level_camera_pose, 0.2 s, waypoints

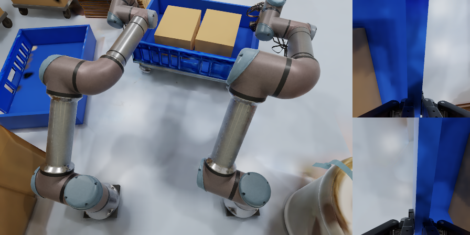R 430 790 971, 11 90 42, -96 -1 28, 9. L -216 790 1068, 13 90 41, -96 0 29, 10. Camera 1012, -2 87 49, 100 2 0
R608698493511590542404499528009 L446697517513590541404500529010

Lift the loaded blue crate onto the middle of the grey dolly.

R610697486513590541405500532000 L448697516514590541405500532000
